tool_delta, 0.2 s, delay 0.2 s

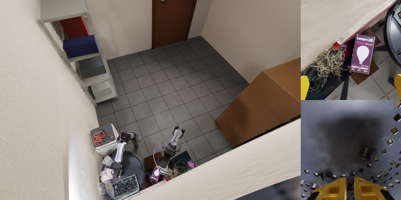R -295 1610 178, 0 100 -1, -97 0 25, 5. L 118 1337 144, -11 89 -45, -97 0 25, 93. Camera 1635, 0 85 53, 100 0 0

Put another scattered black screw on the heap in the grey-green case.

R547494444508520498495 L500500500
